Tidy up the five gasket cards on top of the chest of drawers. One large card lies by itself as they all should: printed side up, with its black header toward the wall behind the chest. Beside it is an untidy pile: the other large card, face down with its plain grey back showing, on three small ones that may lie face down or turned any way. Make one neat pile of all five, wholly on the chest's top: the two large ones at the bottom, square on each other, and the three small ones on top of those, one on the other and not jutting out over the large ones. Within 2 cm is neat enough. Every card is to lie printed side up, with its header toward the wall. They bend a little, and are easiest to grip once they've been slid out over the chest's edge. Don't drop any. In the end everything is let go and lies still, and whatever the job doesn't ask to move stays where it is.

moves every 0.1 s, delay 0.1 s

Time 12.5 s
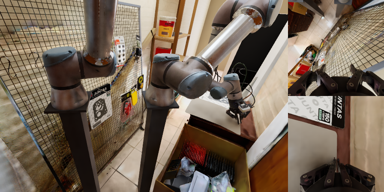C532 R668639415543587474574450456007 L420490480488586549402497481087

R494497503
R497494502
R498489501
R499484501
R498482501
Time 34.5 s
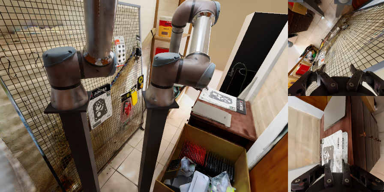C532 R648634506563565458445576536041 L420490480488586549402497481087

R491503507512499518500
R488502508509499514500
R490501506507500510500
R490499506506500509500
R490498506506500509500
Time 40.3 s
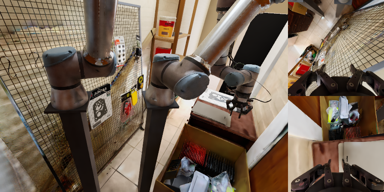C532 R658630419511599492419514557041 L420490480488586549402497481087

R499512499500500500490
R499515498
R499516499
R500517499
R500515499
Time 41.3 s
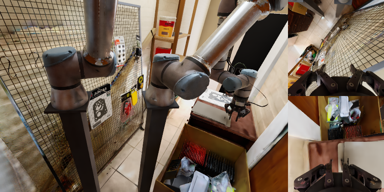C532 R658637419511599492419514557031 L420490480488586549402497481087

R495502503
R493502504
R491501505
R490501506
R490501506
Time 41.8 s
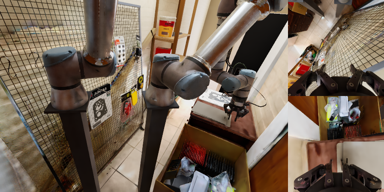C532 R657637420511599492419514557031 L420490480488586549402497481087

R490500506
R488500507
R486500509
R484499510
R483499511
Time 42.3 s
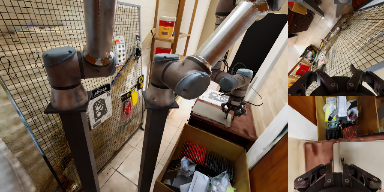C532 R653637422511599492419514557031 L420490480488586549402497481087

R483499511
R483500511
R487500509
R489500507
R492500505
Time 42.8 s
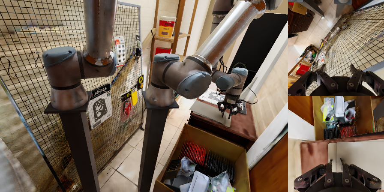C532 R649637425511599492419514557031 L420490480488586549402497481087

R495497503
R497495501
R498489500
R499485499
R498483500
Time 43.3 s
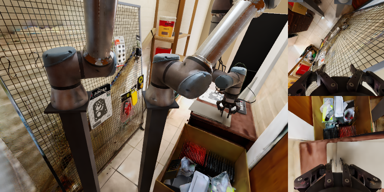C532 R648636426511599492419514557031 L420490480488586549402497481087

R496482501
R495482502
R494483503
R494483503
R494483503
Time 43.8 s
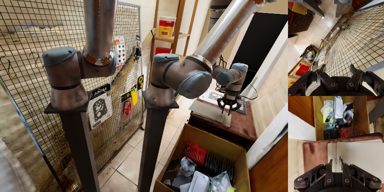C532 R647631427511599492419514557031 L420490480488586549402497481087

R495487502
R496491501
R497495501
R498498500
hold
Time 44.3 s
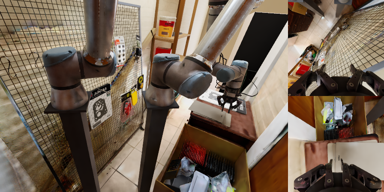C532 R646627427511599492419514557031 L420490480488586549402497481087

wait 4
R504504498
R507506496
R510509494
R513510492500501500500
R514511492
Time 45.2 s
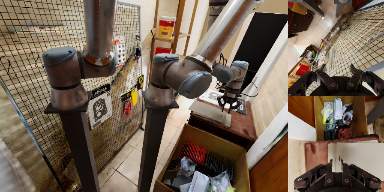C532 R647629426511599492419514557031 L420490480488586549402497481087

R515511491
R515511491
R515511491
R515512491
R515512491
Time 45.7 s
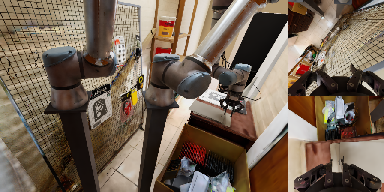C532 R651632424511599492420514558031 L420490480488586549402497481087

R512513493
R509514495
R506513497
R503512499
R502509500
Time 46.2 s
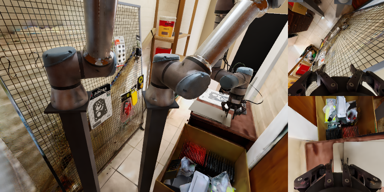C532 R654635422511599492420514558031 L420490480488586549402497481087

R500507501
R499505501
R498503502
R496502504
R494501505
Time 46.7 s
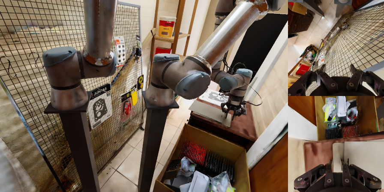C532 R654637422511599492420514558031 L420490480488586549402497481087

R492501506
R491500506
R491500507
R491499507
R490499508
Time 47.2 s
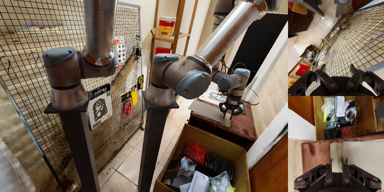C532 R652638424511599492420514558031 L420490480488586549402497481087

R488499509
R489499508
R491499507
R495497505
R498494503
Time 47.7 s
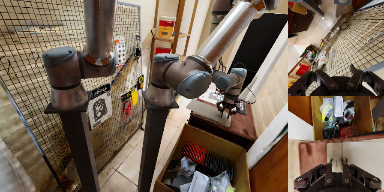C532 R648638426511599492420514558031 L420490480488586549402497481087

R500489501
R500484500
R499482501
R497482502
R496482503
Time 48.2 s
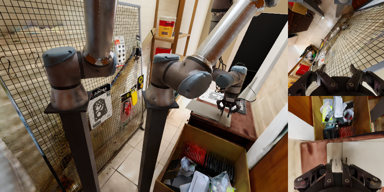C532 R648635427511599492420514558031 L420490480488586549402497481087

R495482503
R495483504
R495483504
R496487503
R498491502
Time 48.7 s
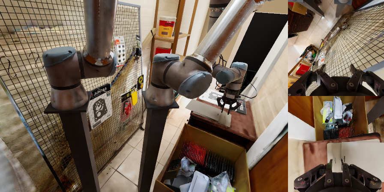C532 R646629428511599492420514558031 L420490480488586549402497481087

R499494501
R500497501
R500498500
hold
hold
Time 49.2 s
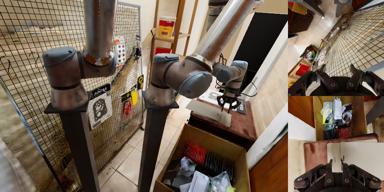C532 R646628428511599492420514558031 L420490480488586549402497481087

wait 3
R498501502
R492503509498501500500
R484505518495502501500
R473508528492503501500
R462510537489503500500
R451512544486504499500
R442512548483504497500
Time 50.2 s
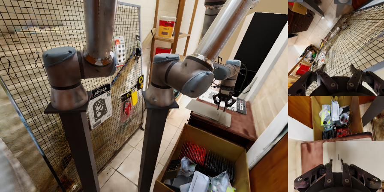C532 R641629434510598486421517559031 L420490480488586549402497481087

R436511550481503494500
R431508549479502490500
R430505546479501485500
R430501543480499481500
R433498539483498477500
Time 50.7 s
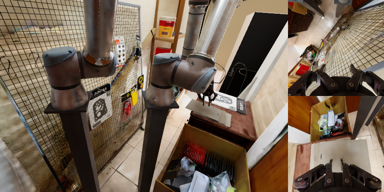C532 R620632451518592464425536556031 L420490480488586549402497481087

R437494536486496475500
R442491532489494473500
R448489529492493473500
R455488526495492474500
R462488523497492477500
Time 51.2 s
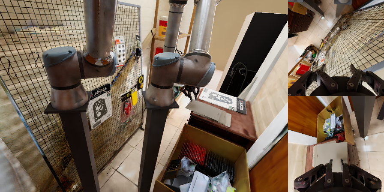C532 R602630461542578454435561546031 L420490480488586549402497481087

R470490519499493481500
R479492514500494486500
R486495508500496491500
R492497504500498495500
R496499502500499497500
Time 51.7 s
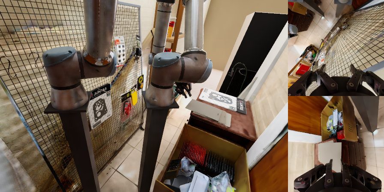C532 R595627466556570457443571542031 L420490480488586549402497481087

hold
hold
hold
hold
hold
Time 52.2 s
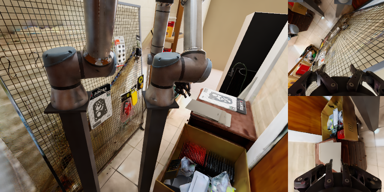C532 R594627466558569457444572541031 L420490480488586549402497481087

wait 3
R501505500496500494500
R501509499492500488500
R502513499487500482500
R502516499485500478500
R502517500483500476500
R502517500483500476500
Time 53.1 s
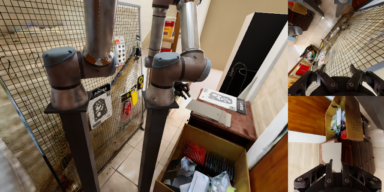C532 R595630465566557451454582534031 L420490480488586549402497481087

R502517500483500476500
R502517500483499476500
R501514500486499481500
R502512499487499482500
R503511499488499483500
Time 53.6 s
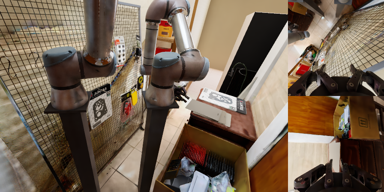C532 R595635465577528443477596517031 L420490480488586549402497481087

R504510498488500483500
R504508499491500487500
R505506498492500488500
R505505497493500490500
R506504496493500490500
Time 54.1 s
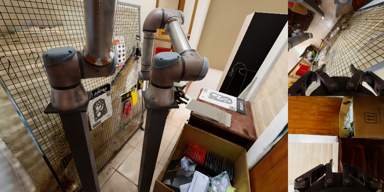C532 R596637464580511441491599507031 L420490480488586549402497481087

R506503496493500491500
R506502496495500493500
R505501497496500495500
R505501497498500497500
R505501497
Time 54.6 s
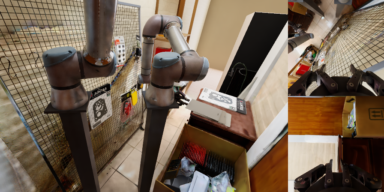C532 R598638463580500441499600500031 L420490480488586549402497481087

R505501497
R505501497
R505500497
R504500497
R504500497
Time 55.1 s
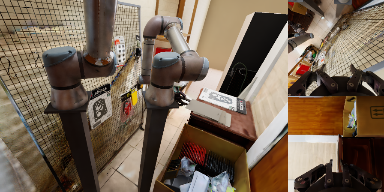C532 R599638463581500441500600500031 L420490480488586549402497481087

R504500497
R504500497
R504500497
R504500497
R504500497
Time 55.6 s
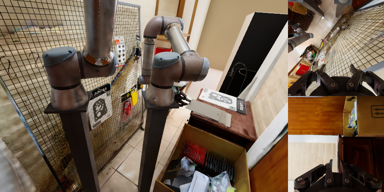C532 R600638462581500441500600500031 L420490480488586549402497481087

R504500497
R503501497
R503501497
R502500497
R502500498
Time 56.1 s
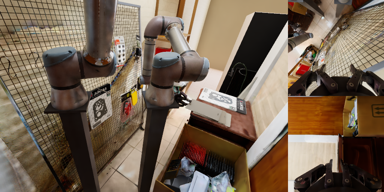C532 R601639461581500441500600500031 L420490480488586549402497481087

hold
hold
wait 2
R500500500500500500468
R500500500500500500468
R500500500500500500468
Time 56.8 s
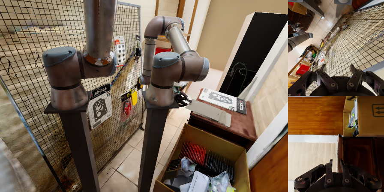C532 R602639461580500441500600500031 L420490480488586549402497481087

hold
R500500500500500500481
R500500500500500500494
R500500500500500500495
R500500500500500500495
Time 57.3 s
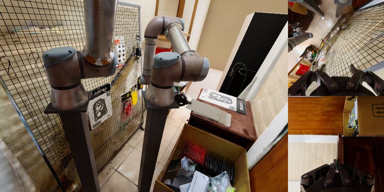C532 R602639461580500441500600500005 L420490480488586549402497481087

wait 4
R500495500
R500489500
R500484500
R500480501
R500478501
R500478501
R500483500
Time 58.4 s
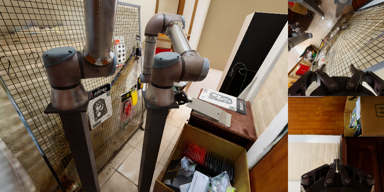C532 R602634461580500441500600500005 L420490480488586549402497481087

R500488500
R500493500
R500496500
R500498501
R500499501
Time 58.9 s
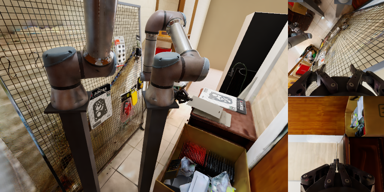C532 R602631461580500441500600500005 L420490480488586549402497481087

R500499500
R500500500
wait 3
R500499501501500499495
R502496505505500498495
R504490511510500495495
R508483518517501492495
R511475524524501488495
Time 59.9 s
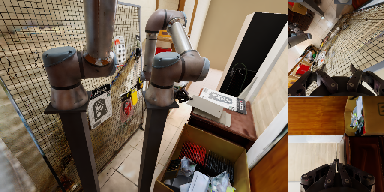C532 R602629462580501441503600505005 L420490480488586549402497481087

R515467530531501484495
R519459534537502481495
R523452536542503478495
R527445537545503476495
R530439536548504475495
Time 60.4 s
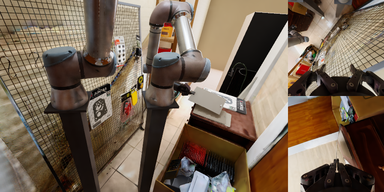C532 R608618471580507440521590538005 L420490480488586549402497481087

R533434533549505474495
R534430529550506473495
R535429525549507473495
R534429520547507474495
R533432516544507475495
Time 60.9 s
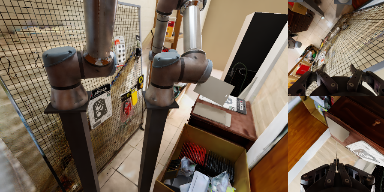C532 R616600479580514441543556571005 L420490480488586549402497481087

R530437511540507477495
R527444508535506480495
R522454505528505484495
R516466503521504488495
R510478502513502492495
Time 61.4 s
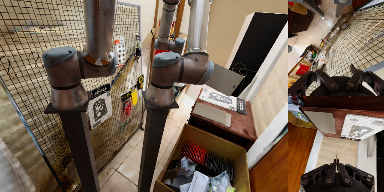C532 R626581482580518442557511582005 L420490480488586549402497481087

R506487501508501495495
R503493501504501498495
R502496501
R501498501
hold
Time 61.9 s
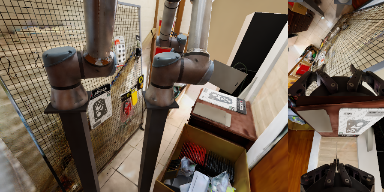C532 R627578483580519443558504581005 L420490480488586549402497481087

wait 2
R500501501501500499495
R502505504505501497495
R506512509510502494495
R510520515517503490495
R514529520523505485495
R518536525530506481495
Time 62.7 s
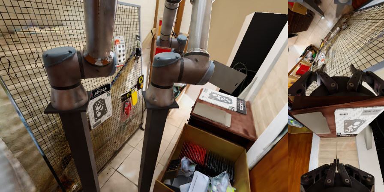C532 R628580485579520443559495580005 L420490480488586549402497481087

R522543528536508478495
R526550531540509475495
R529555532544510473495
R531559532547511472495
R532561530548511471495
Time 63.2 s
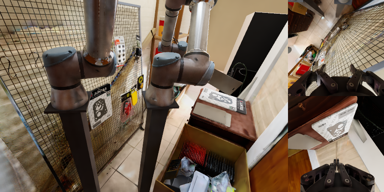C532 R635593493580523444559453565005 L420490480488586549402497481087

R533562528549512470495
R533562525548512471495
R532560522546512472495
R530557518543511474495
R527552515539510476495
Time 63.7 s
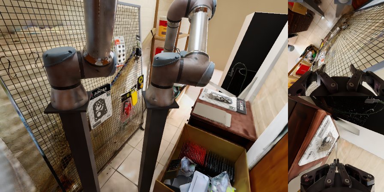C532 R645611502580525446544414525005 L420490480488586549402497481087

R523545511534509479495
R519537508527507483495
R514527505520505487495
R509518503512503492495
R505511501507502495495
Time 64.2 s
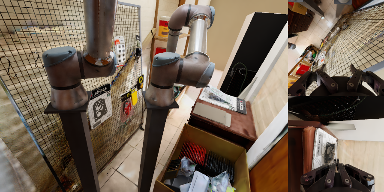C532 R651623505581526448525404491005 L420490480488586549402497481087

R503506500503501498495
R501504500
R501503500
R500502499
hold
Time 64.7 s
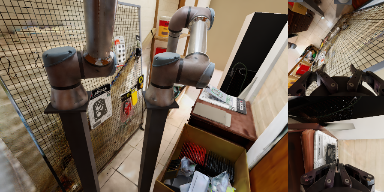C532 R652625505581526448522403486005 L420490480488586549402497481087

hold
hold
hold
R499504500504500506527
R499508500508500513527
R498511501512500519527
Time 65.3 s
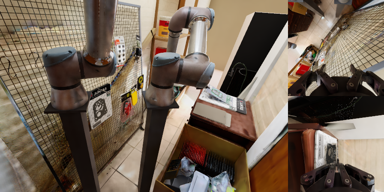C532 R652627505580529448524404485005 L420490480488586549402497481087

R498512503515500523527
R498513504517500526516
R497514504518500527500
R497514505518499527500
R497515505518499527500
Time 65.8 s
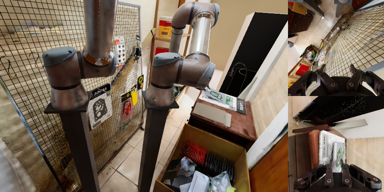C532 R652631505569556454547417470032 L420490480488586549402497481087

R495511506516499524500
R493507507514499521500
R490503509512499517500
R488501510510500514500
R487499510509500513500
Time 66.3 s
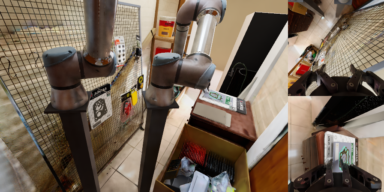C532 R650634507555576464564435459031 L420490480488586549402497481087

R487497510508500513500
R490496508507500510500
R493492507507500511500
R495488505508500513500
R497484504510500515500
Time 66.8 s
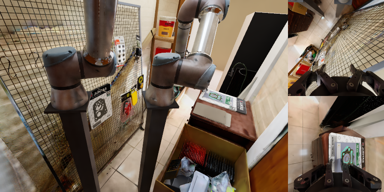C532 R647634509546584470570445455031 L420490480488586549402497481087

R498481502511500516500
R500479502511500517500
R500478501511500517500
R501482501509500513500
R501487501506499509500
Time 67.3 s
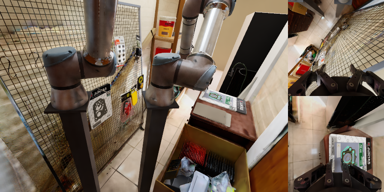C532 R646629509531593479578462450031 L420490480488586549402497481087

R501491502504499505500
R501494503502499502500
R501496503
R501496503
R501497502
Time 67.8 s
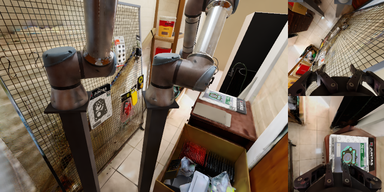C532 R646627509526595483580469449031 L420490480488586549402497481087

R500498502
hold
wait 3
R505502490500500501500
R517504463500500503500
R532508424501500506500
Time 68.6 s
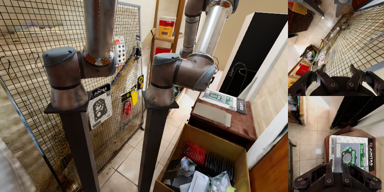C532 R646626509526595483580469449031 L420490480488586549402497481087

R545512379502499509500
R538510393502499508500
R537511365503498508500
R525508397502499506500
R521509372504498507500
